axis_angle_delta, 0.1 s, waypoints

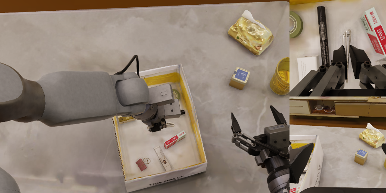R 414 -209 252, 96 14 -26, 14 -99 -2, 98. L 461 -13 38, 5 -34 -94, -100 -10 -2, 11. Camera 106 65 1064, 40 -2 -92, -5 -100 0

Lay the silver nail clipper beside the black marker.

left position: 0.7 -0.7 -0.1; rotation: -0.06 -0.48 0.87 1.3; gripper: 0.0
